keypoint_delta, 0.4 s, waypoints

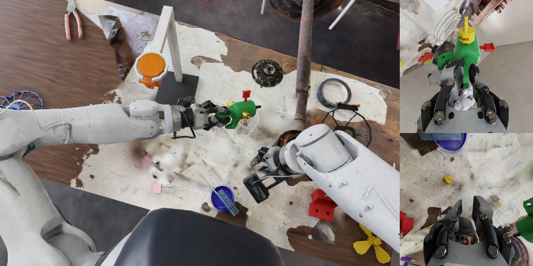R 181 696 94, -32 95 0, -58 -19 79, 20. L 82 650 247, 95 24 18, 5 -71 70, 9. Camera 833, 0 96 27, 100 0 0

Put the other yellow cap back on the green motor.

R481533474556506508541514480 L500500500500506494500493506
